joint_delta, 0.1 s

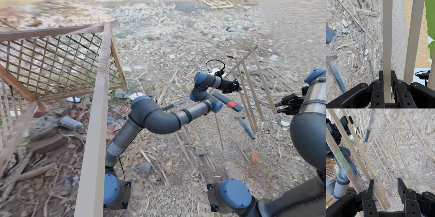R joints -133 -106 -73 -125 134 -37, 388 -601 365, 17 78 -60, -28 -55 -79, 42. L joints 37 -38 50 -169 -123 -67, 574 -467 345, 3 -94 -33, -16 -33 93, 14. Camera -102 22 920, 65 3 -76, 3 -100 -1

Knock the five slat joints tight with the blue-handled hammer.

R500500500500500500501 L492465507656530607486
